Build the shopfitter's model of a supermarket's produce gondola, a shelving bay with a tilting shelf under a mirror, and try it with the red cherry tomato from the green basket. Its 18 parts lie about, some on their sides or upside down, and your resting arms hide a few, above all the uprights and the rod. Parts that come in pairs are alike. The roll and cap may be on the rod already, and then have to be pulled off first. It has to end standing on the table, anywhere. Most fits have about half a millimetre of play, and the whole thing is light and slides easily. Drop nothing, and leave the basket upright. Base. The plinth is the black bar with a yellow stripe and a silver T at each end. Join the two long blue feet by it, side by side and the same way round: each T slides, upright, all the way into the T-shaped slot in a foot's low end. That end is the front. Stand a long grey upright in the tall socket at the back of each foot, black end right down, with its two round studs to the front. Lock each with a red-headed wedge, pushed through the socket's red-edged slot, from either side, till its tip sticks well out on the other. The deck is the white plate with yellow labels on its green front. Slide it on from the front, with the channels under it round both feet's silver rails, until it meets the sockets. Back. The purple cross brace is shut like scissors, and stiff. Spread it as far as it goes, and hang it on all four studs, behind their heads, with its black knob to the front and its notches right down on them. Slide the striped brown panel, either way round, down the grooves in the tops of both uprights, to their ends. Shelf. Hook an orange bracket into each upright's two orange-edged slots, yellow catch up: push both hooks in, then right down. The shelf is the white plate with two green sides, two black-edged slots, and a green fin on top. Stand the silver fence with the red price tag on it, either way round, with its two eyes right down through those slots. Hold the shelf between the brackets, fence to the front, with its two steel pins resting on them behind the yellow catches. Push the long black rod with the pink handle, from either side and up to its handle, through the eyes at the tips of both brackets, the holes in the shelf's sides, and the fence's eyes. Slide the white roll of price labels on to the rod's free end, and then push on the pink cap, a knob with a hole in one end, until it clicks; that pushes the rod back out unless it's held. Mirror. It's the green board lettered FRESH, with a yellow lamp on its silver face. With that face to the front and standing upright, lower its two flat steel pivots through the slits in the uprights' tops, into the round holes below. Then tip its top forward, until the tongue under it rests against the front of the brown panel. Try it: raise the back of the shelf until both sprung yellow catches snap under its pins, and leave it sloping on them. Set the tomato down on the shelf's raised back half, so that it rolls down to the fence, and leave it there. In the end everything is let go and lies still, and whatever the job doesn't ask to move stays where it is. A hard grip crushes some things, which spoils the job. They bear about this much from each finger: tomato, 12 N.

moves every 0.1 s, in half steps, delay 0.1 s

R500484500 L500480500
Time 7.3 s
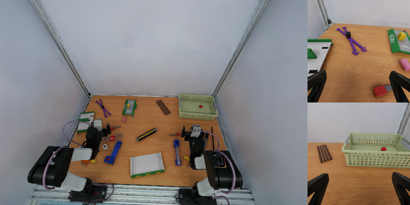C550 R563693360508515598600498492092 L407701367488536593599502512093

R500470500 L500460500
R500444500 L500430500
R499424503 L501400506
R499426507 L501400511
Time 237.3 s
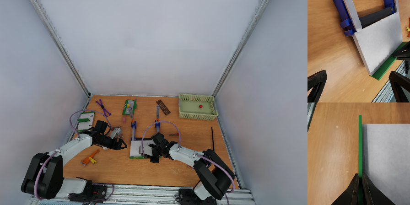C550 R484711313434575497498502600005 L448705328565576505572440466092

R505492479504500498495
R507490478
R507496480
R510506481
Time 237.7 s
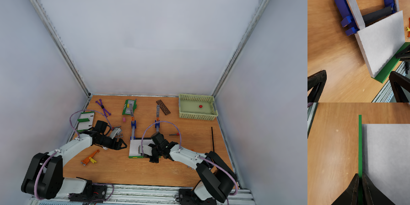C550 R483707313433574501498497600005 L448705328565576505572440466092

R513518482494498494495
R517526482493498490495
R516526480492498489495
R516526480490498490495
R516526480490498490495
R516526480490498490495
R516526480490498490495
R516524480490500490495
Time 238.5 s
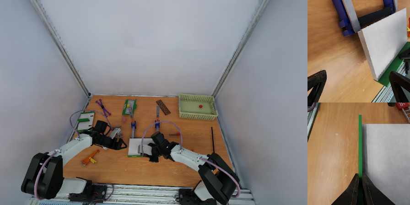C550 R483707314432573501498496600005 L448705328565576505572440466092

R516524483491500491495
R513520486494500492495
R508516489495500496495
R507514492
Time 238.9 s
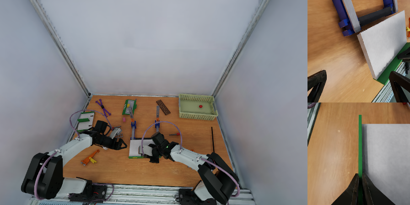C550 R484708312434575499497499600005 L448705328565576505572440466092

R503510494
R503508494
R503508494
R503506496
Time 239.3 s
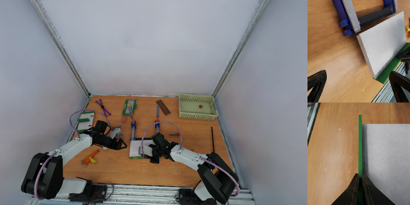C550 R484709312435576499498500600005 L448705328565576505572440466092

hold
hold
R496498502
R496498502
hold
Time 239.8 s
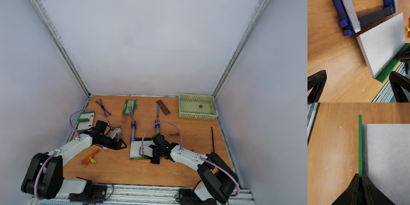C550 R485710311435576498498500600005 L448705328565576505572440466092

hold
hold
hold
hold
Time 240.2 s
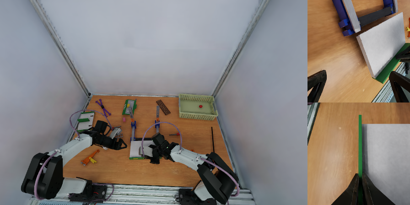C550 R484710312434576499497499600005 L448705328565576505572440466092

R495500498
R490500498
R491500500
R495498503
R497496506
R497494506
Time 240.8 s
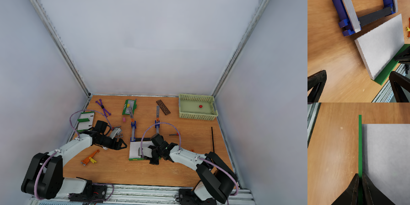C550 R484710311435576498496500600005 L448705328565576505572440466092

R497494506
R497494506
R497494506
R496494505
R496494505
R496494505
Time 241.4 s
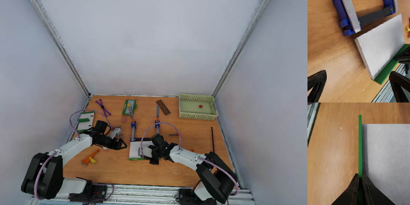C550 R484710311435576498497500600005 L448705328565576505572440466092

R496494505
R496494505
R496494505
R497494506505498502495
R495492507505498502495
R495494507
R496494505
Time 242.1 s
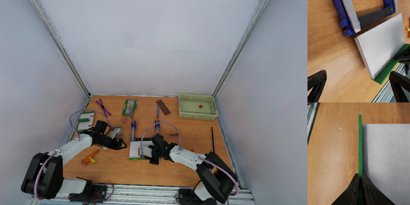C550 R483710312435576499498499600005 L448705328565576505572440466092

R497498504
R498498501
hold
R500500504
R503500505
R503502510
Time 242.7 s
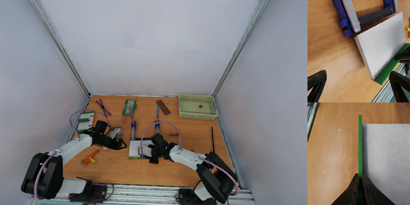C550 R483709312434576499497498600005 L448705328565576505572440466092

R504502512
R503502514
R502500512
R506502511
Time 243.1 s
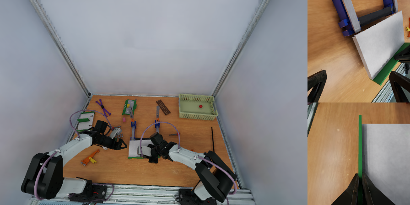C550 R482710313435576499496497600005 L448705328565576505572440466092

R506504508
R506506503
R505508502
R505508502
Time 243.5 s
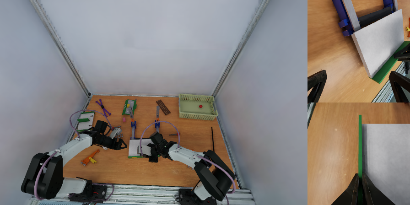C550 R482710314435576500496497600005 L448705328565576505572440466092

R505510502
R507510501
R509512500
R508512498495502498495
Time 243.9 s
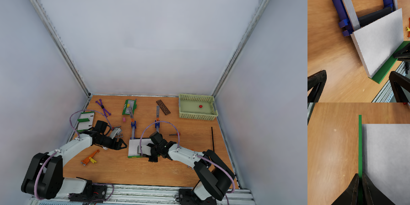C550 R482710314434575500496496600005 L448705328565576505572440466092

R510512497493502499495
R510512497493502499495
R510512497493502499495
R511512494492502498495
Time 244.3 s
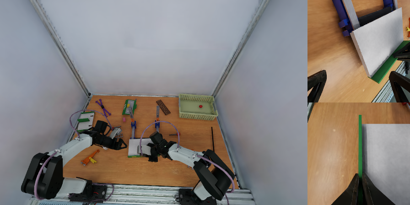C550 R482710315434575501496495600005 L448705328565576505572440466092

R509512491492502498495
R507510487492502498495
R507510487492502498495
R507510487492502498495
R507510487492502498495
R507510487492502498495
R507510487492500498495
R507510487492500498495
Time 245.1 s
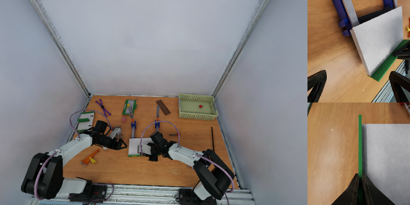C550 R482710316434575502496494600005 L448705328565576505572440466092

R511506492487496498495
R513502495483492498495
R513500491484492500495
R510504485488494495495
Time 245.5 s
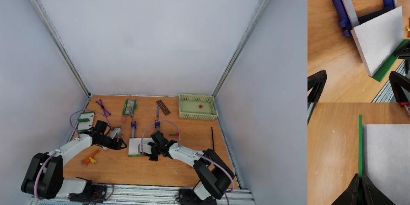C550 R482709316432573498495498600005 L448705328565576505572440466092

R509508475493494495495
R509510470492496493495
R512510467494496494495
R512508464494498494495
R509510466496500493495
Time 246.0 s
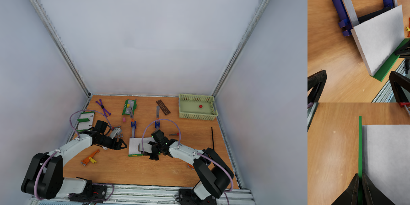C550 R483709316431573498495498600005 L448705328565576505572440466092

R503510471496502493495
R502512478498504492495
R503510480496504493495
R505510479496502493495
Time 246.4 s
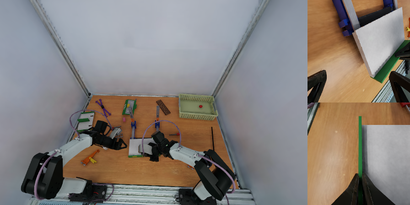C550 R483709315432573499495498600005 L448705328565576505572440466092

R505508479494500494495
R506508481496500493495
R507508483496500493495
R507508487497500495495
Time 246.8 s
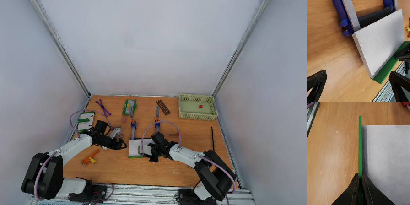C550 R482709314432573499496498600005 L448705328565576505572440466092

R508506494
R494490514509498504495
R479472532520496512495
R479474532519496510495
